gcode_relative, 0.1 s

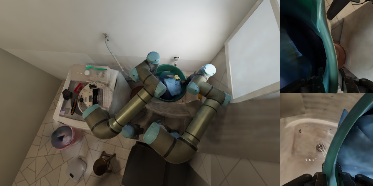R 465 -257 506, 11 21 -97, -13 97 20, 17. L 426 49 599, -2 15 -99, -12 98 15, 30. Camera 51 -45 1375, 32 19 -93, 15 -98 -15

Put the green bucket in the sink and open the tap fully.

T1 G91 G1 X-0.1 Y2.4 Z-0.8 A0.4 B0.2 C0.0 S0.0
T2 G91 G1 X0.0 Y0.0 Z0.0 A0.0 B0.0 C0.0 S0.3
